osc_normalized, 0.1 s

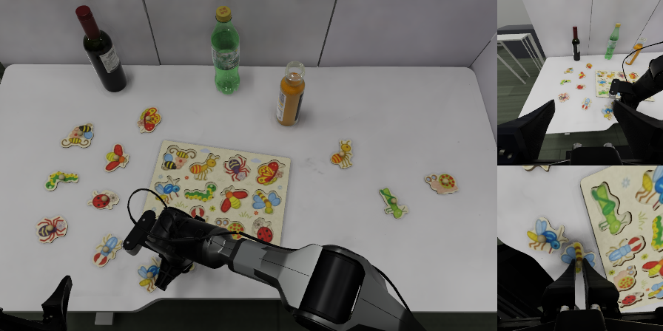R 197 121 24, 4 6 -100, 89 -46 0, 11. L 109 307 238, 84 -2 -54, -3 -100 -2, 99. Camera 9 -3 847, 44 0 -90, 1 -100 1

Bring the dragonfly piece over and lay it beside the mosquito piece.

[0.002, -0.001, -0.001, 0.000, 0.000, 0.000, 1.00, 0.000, 0.000, 0.000, 0.000, 0.000, 0.000, -1.00]
